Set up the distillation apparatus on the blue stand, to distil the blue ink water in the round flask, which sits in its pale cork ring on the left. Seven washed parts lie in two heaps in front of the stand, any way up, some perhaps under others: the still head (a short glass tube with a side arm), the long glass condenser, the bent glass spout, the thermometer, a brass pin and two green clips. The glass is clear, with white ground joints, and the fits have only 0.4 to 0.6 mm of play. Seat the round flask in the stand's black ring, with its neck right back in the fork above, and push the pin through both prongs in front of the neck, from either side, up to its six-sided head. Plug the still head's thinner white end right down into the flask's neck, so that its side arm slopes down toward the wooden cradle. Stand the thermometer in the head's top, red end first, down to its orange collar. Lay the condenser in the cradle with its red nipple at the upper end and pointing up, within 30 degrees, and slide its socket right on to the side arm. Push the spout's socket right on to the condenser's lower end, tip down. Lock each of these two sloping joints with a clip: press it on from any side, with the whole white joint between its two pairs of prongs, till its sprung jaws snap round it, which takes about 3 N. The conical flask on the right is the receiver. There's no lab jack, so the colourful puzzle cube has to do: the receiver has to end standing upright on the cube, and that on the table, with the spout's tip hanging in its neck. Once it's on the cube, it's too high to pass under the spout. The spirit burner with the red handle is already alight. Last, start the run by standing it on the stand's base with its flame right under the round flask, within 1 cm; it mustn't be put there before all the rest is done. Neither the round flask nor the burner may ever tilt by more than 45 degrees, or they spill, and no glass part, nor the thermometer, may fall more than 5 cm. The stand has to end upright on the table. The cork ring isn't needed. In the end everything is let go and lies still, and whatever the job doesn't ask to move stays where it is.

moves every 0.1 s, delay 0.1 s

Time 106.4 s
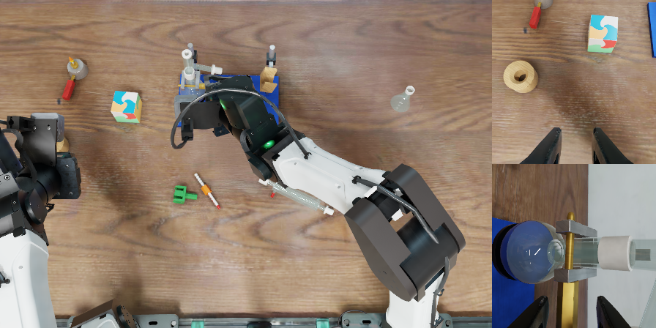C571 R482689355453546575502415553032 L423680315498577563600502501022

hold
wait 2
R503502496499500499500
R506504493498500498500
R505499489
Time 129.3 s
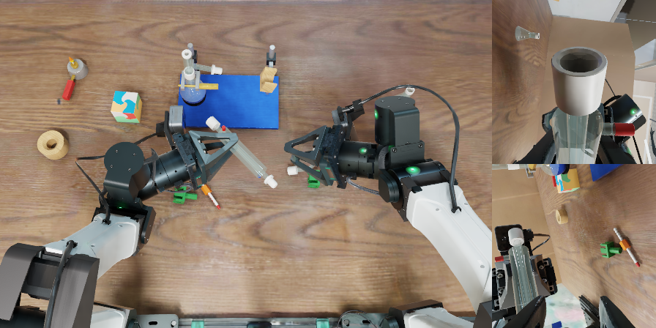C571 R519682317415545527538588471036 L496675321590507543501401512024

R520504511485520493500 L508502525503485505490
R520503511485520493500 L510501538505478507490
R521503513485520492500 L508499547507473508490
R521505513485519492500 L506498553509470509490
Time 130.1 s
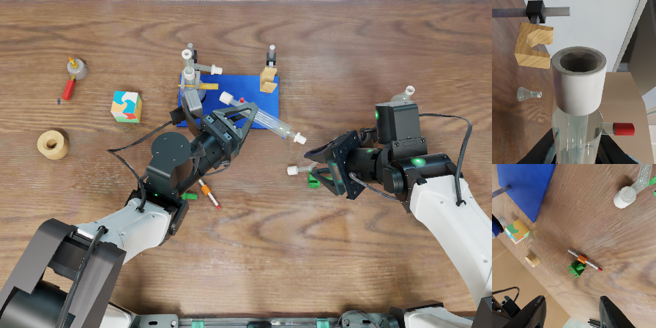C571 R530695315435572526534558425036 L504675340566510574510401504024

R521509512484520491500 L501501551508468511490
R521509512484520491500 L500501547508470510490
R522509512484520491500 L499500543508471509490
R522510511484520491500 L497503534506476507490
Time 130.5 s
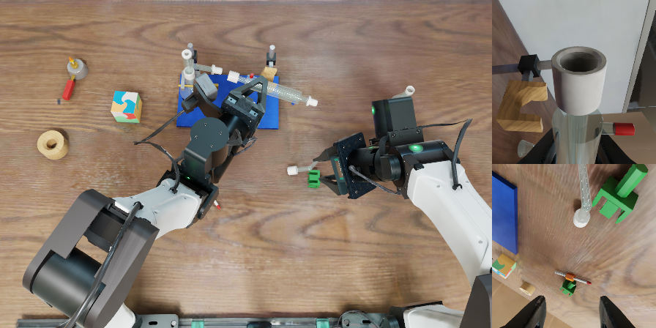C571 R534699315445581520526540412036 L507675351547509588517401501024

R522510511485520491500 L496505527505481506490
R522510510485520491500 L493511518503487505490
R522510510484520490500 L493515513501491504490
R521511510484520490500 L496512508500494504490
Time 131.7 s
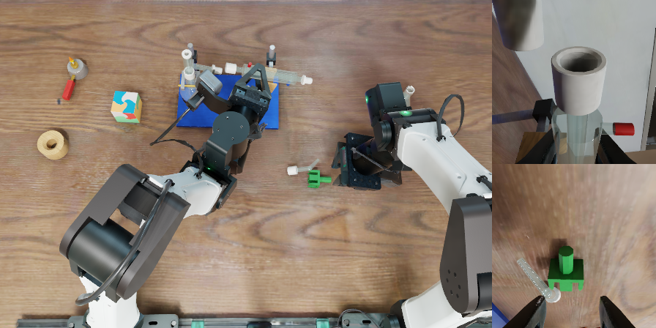C571 R544712316464593501496499400036 L505679359529507595524403500024

R497505504500502499500
R496507501
R498506500
R500505499498501498500
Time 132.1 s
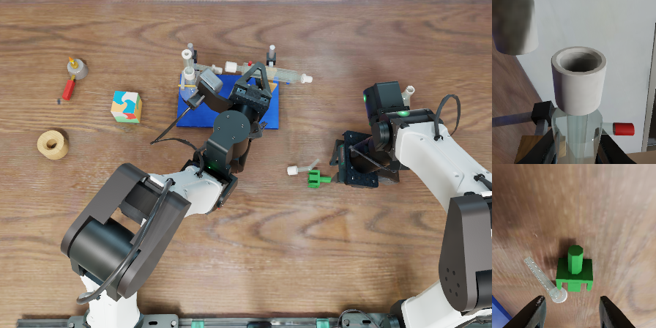C571 R543713318464593503495501400036 L505679360528507596524403500024

R501504500
R501503500
R501502500
hold
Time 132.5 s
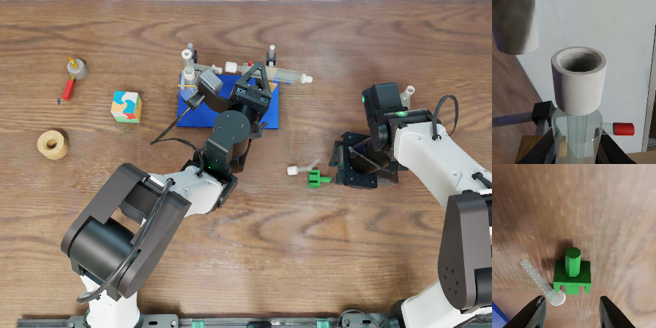C571 R543714317464593502495500400036 L505679360528507596524403500024

hold
hold
hold
hold
R500499502
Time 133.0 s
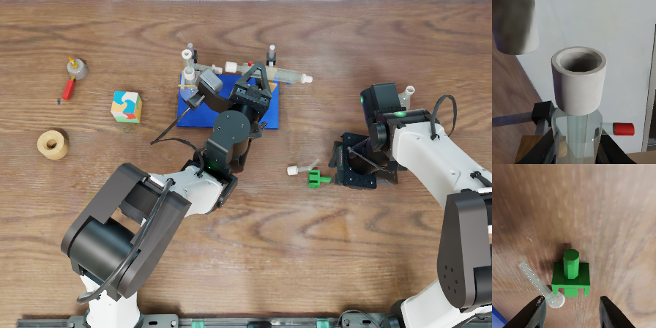C571 R543714317464593501494499400036 L505679360528507596524403500024

R499499502 L500503500
R499499502 L499506500
R499498502 L499509500500499500490
R500498502 L498511499
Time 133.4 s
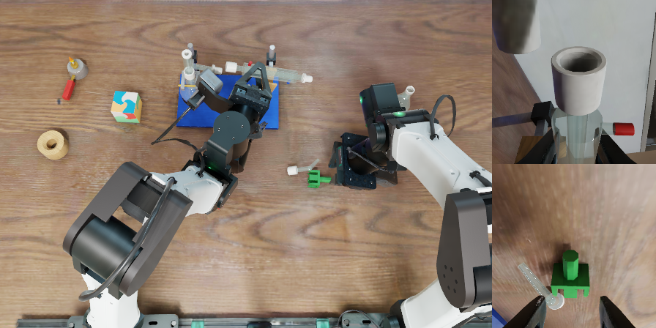C571 R543714317465594501494499400036 L505680360528506596524403499024

R500498502 L498512499
R500498502 L498512498
R500498502 L497511498
R500499502 L497511498
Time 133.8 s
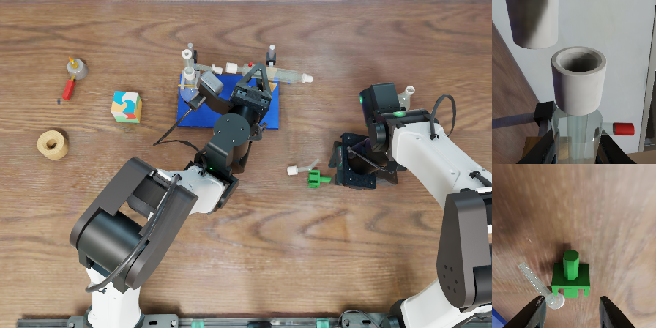C571 R543714317465594501494499400036 L506681360528504596522403497024

L500500500500500500490
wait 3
L497502500
L495504500
L494505499
L493509498499501501490
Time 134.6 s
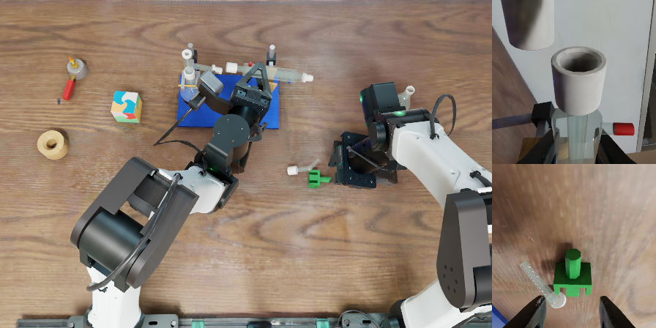C571 R543714317465594502494500400036 L506680360528502596522402496024

L491512497
L491514497498501503490
L492516496497501503490
L494516495497502504490
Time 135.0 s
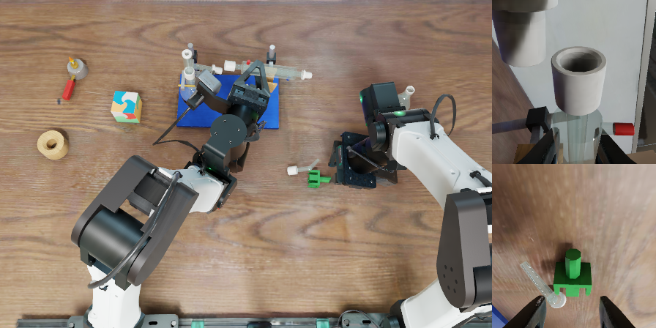C571 R543714317465594502494500400036 L505679361528500596520402494024

L495515495496502503490
L495514495496501503490
L494514496497501503490
L495511497497500503490
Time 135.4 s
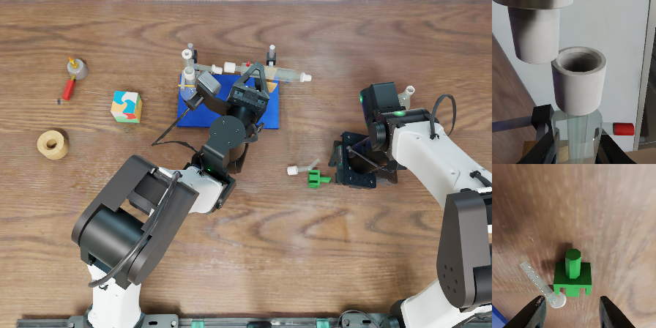C571 R543714317465594502494500400036 L504681360529502596522403495024

L497506498
L499503499
hold
hold
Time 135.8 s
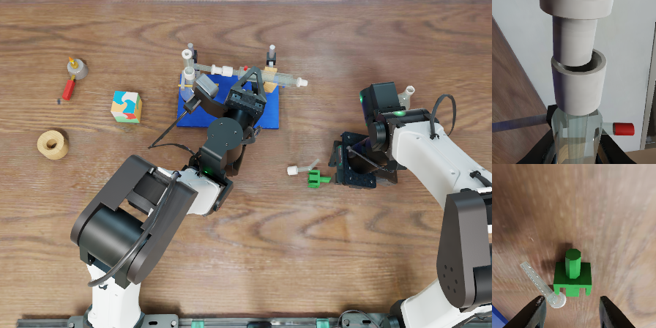C571 R543714317465594502494500400036 L503683360529504596524403497024

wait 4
L500496499501500499490
L499493499
L499490499502500498490
L497490499
L495490499
L494489499
L493489499
L492489499
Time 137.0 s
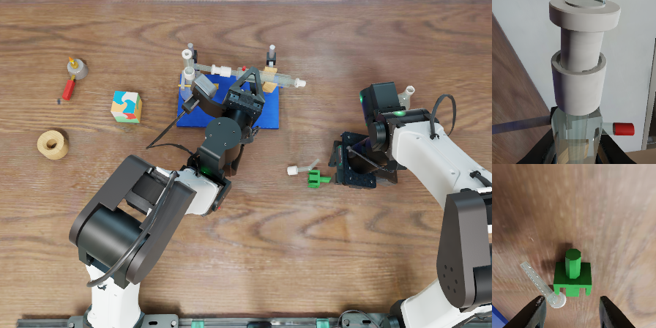C571 R543714317465594502494500400036 L502683360529504596524403497024

L491488499
L491489499
L490489499
L493493499501499499490
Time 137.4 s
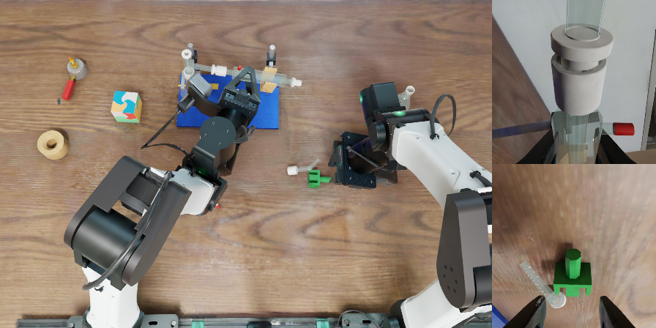C571 R543714317465594502494500400036 L501683360529504595524403497024

L494497499
L496499500
L496499500
L496499500
L496499500
L496499500
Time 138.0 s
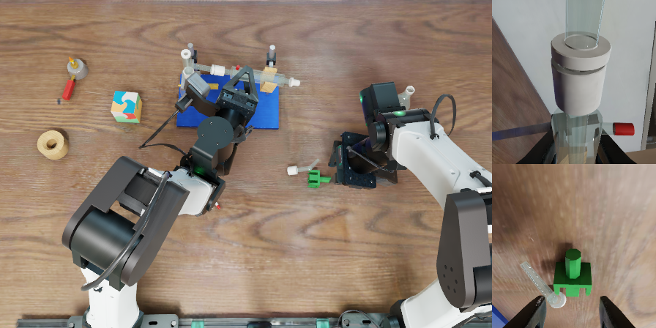C571 R543714317465594502494500400036 L500682360529504596524403496024

L497499500
L500500500500500500490
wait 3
L500500501500500500505
L501500501
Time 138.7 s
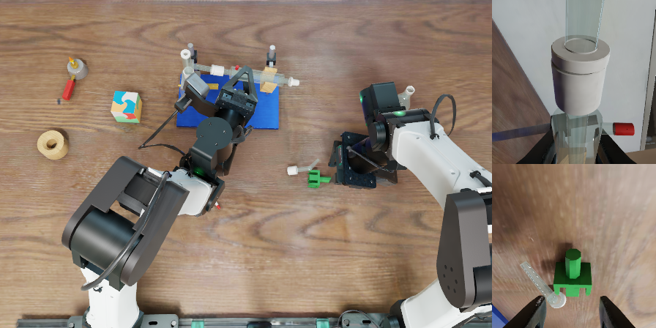C571 R543714317465594502494500400036 L500682360529503596524403496024

L501500501500500500508
L501499502
L501499502500500500509
L501499502
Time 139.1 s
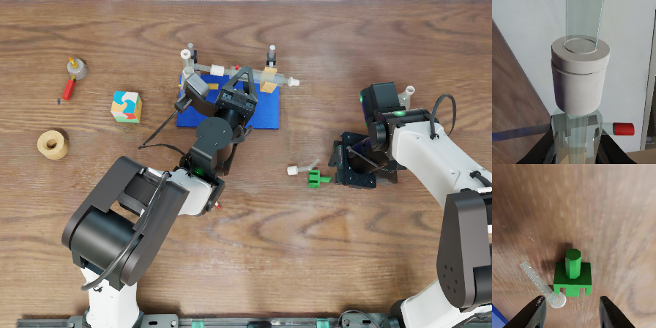C571 R543714317465594502494500400036 L500682360529503596524403496024

L501499502500500500514
L501499502
L501499502500500500510
L502499502
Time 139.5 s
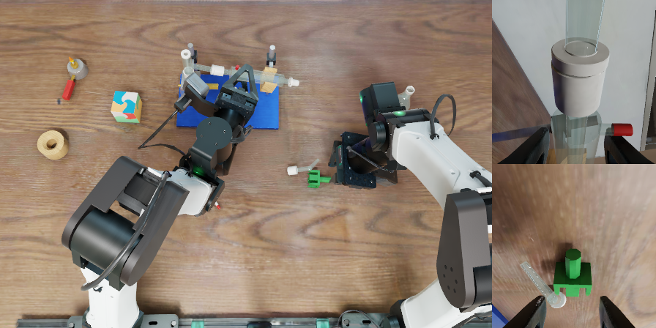C571 R543714317465594502494500400036 L499682360529503596524403496038

L502499499
L502499496
L502499496
L501499496
L501499497
L501499497
L501499497
L501499497
L501499497
L501499497
L501499497
L500499497
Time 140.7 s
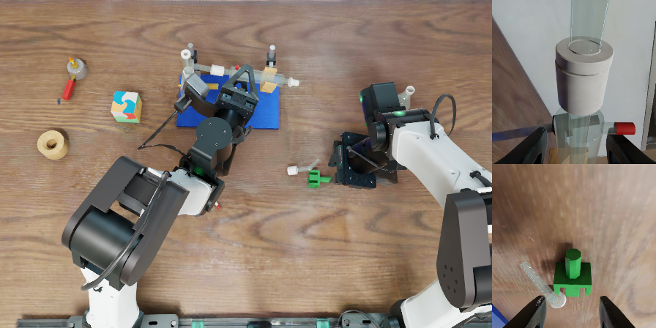C571 R543714317465594502494500400036 L499683359529504596524403497040

L500497498
L500497499
L500496500
L500498500
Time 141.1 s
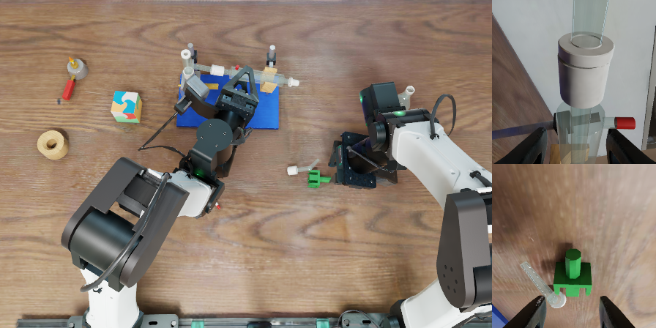C571 R543714317465594502494500400036 L499683359529504596524403497040

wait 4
R499503500
R498505501
R498507500
R498510500
R497511499499501499500
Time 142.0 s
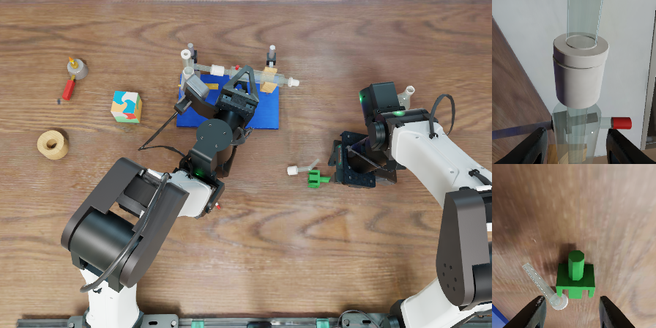C571 R543715319465593503494501400035 L499682359529504596524403496040

R497512496
R497512495
R498514493498501499500
R499515492497501499500
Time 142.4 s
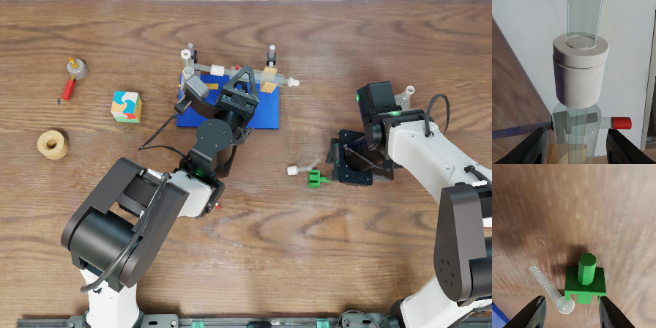C571 R542716320465593504495503400035 L499682359529504596524403496040

R499516489496501499500
R499516489496501499500
R498516489496501499500
R498516490496501499500
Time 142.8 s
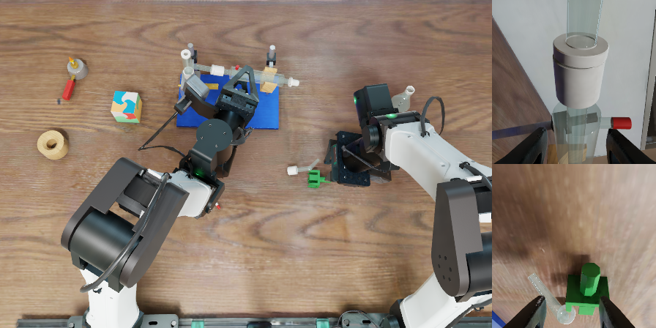C571 R541719320465594505495503400035 L499682359529504596524403496040

R499516489496502499500
R499515489496502499500
R500513488496502499500
R500510489496501499500
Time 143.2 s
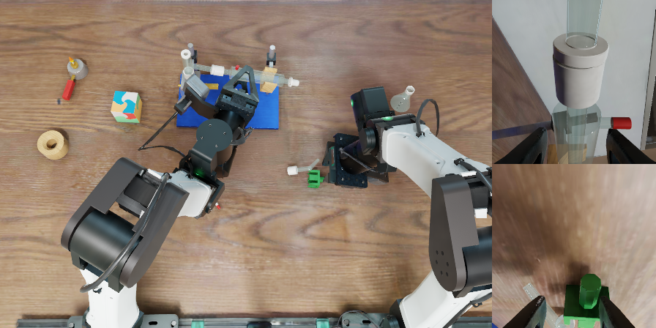C571 R541721320465594504495503400035 L499682359529504596524403496040

R500509489496501499500
R500508490496501499500
R500508490497501499500
R500507491497501499500
R500506492497501499500
